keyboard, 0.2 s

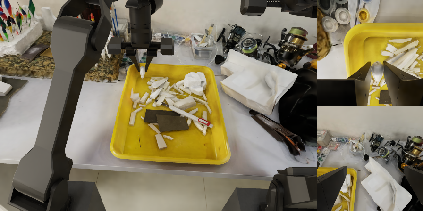R 257 216 501, 0 63 77, 100 1 -1, 86. L -39 434 567, 2 99 -11, 100 -2 -2, 15. Camera 498, 2 73 69, 100 -2 0

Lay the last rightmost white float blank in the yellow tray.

L> d3 f12 w1 k2 j1 x2
